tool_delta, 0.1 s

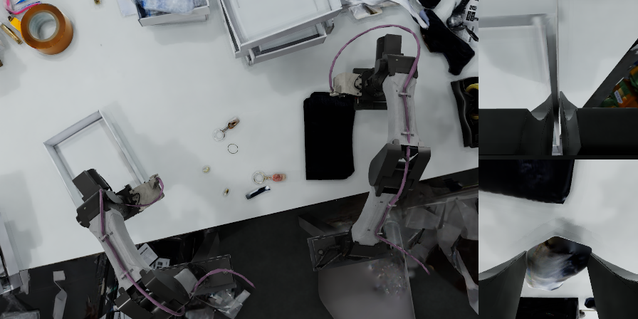R 403 1187 243, -2 100 -7, 1 7 100, 68. L -331 1147 -93, 5 100 -4, 49 -6 -87, 5. Camera 1223, 0 100 5, 100 0 0

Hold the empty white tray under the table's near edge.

R495508486494498501482 L499498492503498499495
